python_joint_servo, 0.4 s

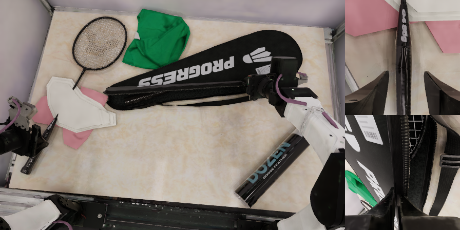R joints 7 113 74 -16 -1 88, 482 -212 60, 55 8 -83, -82 -13 -56, 2. L joints 48 85 46 -39 29 61, 211 461 49, 46 -18 -87, -28 -96 5, 50. Camera 149 3 776, 25 3 -97, 10 -99 -1
right.servo_j([0.115, 1.973, 1.290, -0.276, -0.013, 1.535])
right.gripper.move(0.002)
left.servo_j([0.836, 1.480, 0.796, -0.677, 0.503, 1.060])
left.gripper.move(0.050)

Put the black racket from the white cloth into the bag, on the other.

right.gripper.move(0.000)
left.servo_j([0.802, 1.529, 0.762, -0.566, 0.473, 1.029])
